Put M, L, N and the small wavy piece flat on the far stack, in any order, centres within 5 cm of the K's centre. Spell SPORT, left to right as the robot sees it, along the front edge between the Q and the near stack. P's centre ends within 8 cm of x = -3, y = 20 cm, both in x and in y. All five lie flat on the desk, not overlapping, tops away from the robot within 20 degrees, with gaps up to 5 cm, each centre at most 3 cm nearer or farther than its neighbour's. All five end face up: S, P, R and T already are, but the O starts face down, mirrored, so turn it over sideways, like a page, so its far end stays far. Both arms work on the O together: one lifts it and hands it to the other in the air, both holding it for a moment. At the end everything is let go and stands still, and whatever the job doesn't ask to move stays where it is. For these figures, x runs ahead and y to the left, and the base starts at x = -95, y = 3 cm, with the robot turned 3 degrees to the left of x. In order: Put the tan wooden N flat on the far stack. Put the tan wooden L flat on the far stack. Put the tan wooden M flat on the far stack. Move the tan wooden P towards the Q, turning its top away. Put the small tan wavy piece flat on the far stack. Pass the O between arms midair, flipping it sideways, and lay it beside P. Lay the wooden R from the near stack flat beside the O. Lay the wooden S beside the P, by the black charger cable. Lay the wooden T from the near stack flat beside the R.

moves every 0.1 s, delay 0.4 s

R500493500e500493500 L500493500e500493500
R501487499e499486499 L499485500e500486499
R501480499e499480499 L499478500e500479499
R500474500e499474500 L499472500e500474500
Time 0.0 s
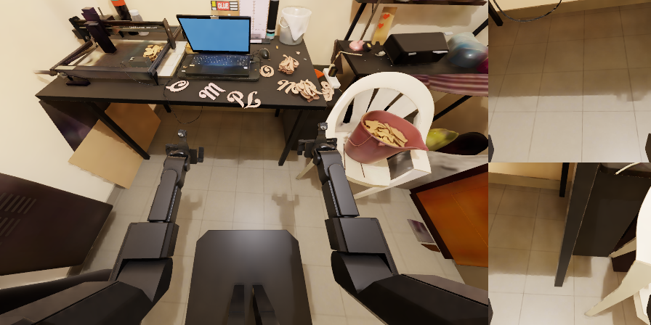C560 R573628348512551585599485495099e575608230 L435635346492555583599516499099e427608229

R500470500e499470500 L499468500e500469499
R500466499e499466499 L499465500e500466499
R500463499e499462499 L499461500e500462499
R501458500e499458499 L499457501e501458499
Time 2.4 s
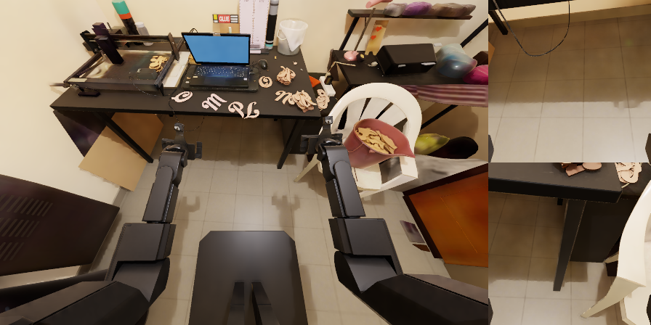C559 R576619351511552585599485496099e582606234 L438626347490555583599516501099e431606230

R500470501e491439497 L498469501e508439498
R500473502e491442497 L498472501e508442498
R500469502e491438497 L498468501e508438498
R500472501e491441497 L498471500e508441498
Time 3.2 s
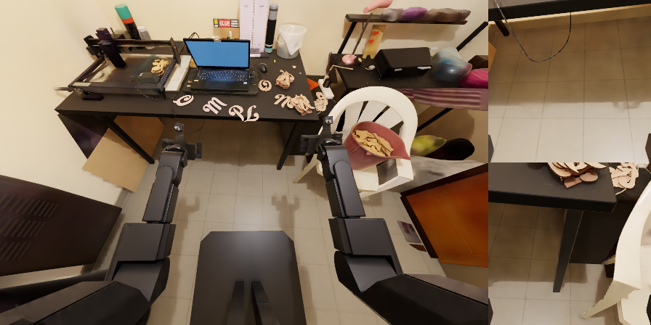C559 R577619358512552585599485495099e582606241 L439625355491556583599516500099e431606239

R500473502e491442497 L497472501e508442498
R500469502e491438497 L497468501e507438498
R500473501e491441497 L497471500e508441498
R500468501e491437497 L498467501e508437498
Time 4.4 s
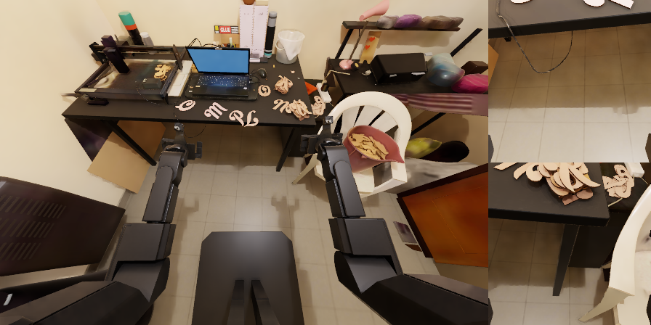C559 R578617351511551585599485496099e584604234 L440623347491554583599516501099e433604230

R498483500e492463498 L500484499e506462498
R498484500e493466498 L500484499e506465498
R500483500e494468498 L501484499e506468499
R502484499e496471498 L502484499e506471499
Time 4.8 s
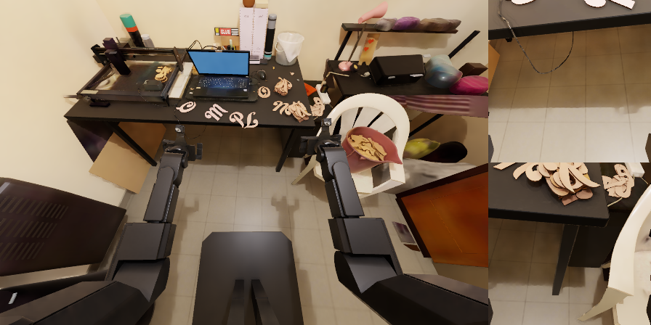C560 R576623351511552585599485496099e582607233 L438629347490555583599517500099e430607230

R501483500e497473499 L502484499e505474499
R500483500e498476499 L500484499e503476499
R500483500e499479499 L499484499e501479499
R500484500e499482499 L500485499e501482499
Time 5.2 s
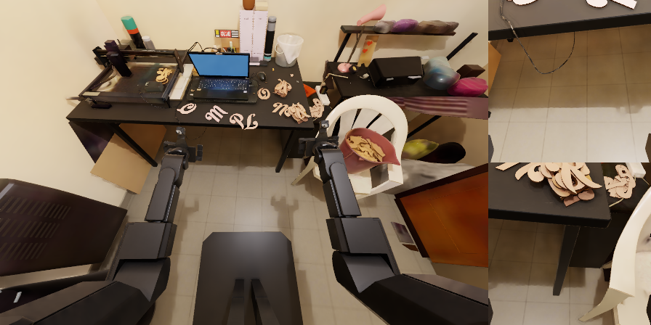C560 R576625355511552585599485496099e581607237 L438631350490555583599517501099e432607233

R500486500e499485499 L500487499e501485499
R500489500e499488499 L500490499e500488499
R500492500e499491499 L500493500e501491499
R500495500 L500496500
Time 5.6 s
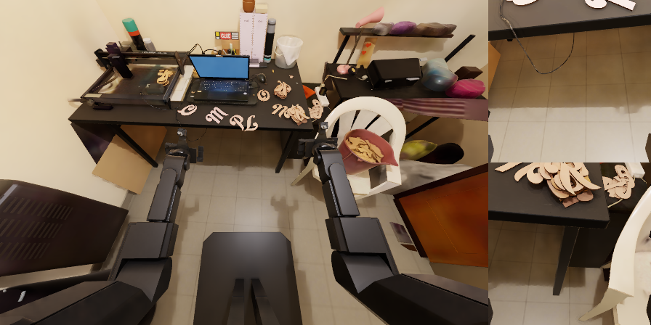C560 R578625352511552585599485496099e583606234 L440632347490555583599517501099e434606230

R500497500
hold
L499496492500503498500
L498493484499505497500
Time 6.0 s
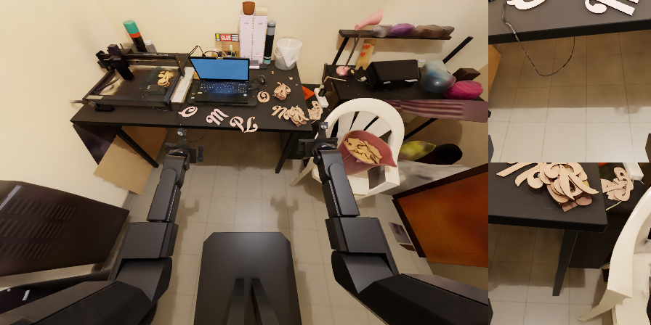C560 R574626353511552585599485497099e579606236 L436632348489555583599517501099e431607231

L493485468499508495500
L486475459499511494500
L478467448499514494500
L480463443499517492500
L480462440498517493500
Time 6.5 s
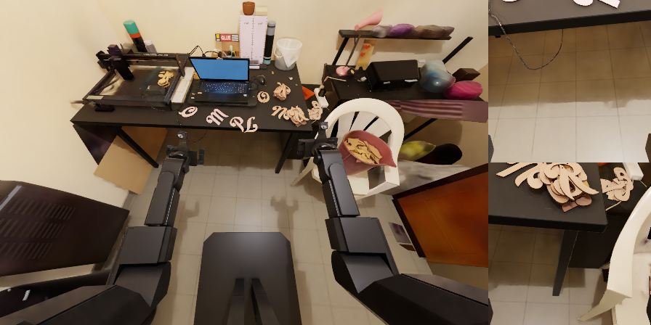C560 R574626353511552585599485497099e579606236 L439634343498558581599510495099e429606226

L482464440498517493500
L485468447499516494500
L487474453497514495500
L491480467498510497500
